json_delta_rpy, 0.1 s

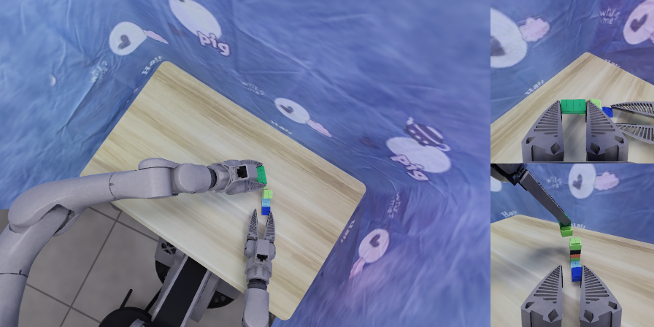R 466 -139 67, 76 24 -61, 30 -95 0, 46. L 584 -69 146, 35 -51 -79, -82 -58 1, 61. Camera 498 -51 1012, 11 5 -99, 43 -90 0

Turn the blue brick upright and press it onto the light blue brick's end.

{"left": {"position": {"x": -9.9, "y": -12.3, "z": -1.1}, "rotation": {"roll": 0.0, "pitch": 0.3, "yaw": -4.0}, "grip": 0.46}}
